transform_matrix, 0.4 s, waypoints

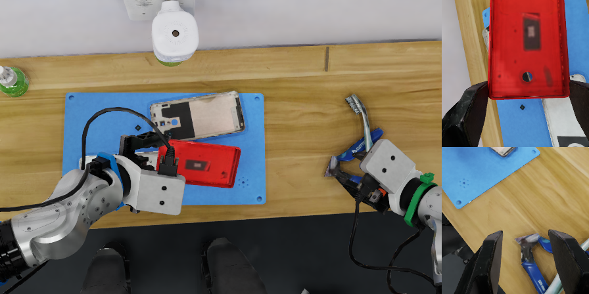R 252 -233 102, 42 55 -72, 81 -59 2, 40. L 256 47 116, 37 -51 -77, -86 13 -50, 65. Camera 144 9 864, 18 -6 -98, 1 -100 6
right matrix: 0.413 0.806 0.425 0.252 0.587 -0.592 0.552 -0.233 0.696 0.021 -0.718 0.102; gripper: 0.040
left matrix: -0.358 -0.855 0.374 0.256 -0.847 0.130 -0.515 0.047 0.392 -0.501 -0.771 0.116; gripper: 0.065

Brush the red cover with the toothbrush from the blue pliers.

right matrix: 0.536 0.588 0.606 0.263 0.406 -0.809 0.426 -0.276 0.741 0.018 -0.672 0.087; gripper: 0.038
left matrix: -0.466 -0.625 0.626 0.251 -0.869 0.189 -0.458 0.070 0.168 -0.757 -0.631 0.141; gripper: 0.023
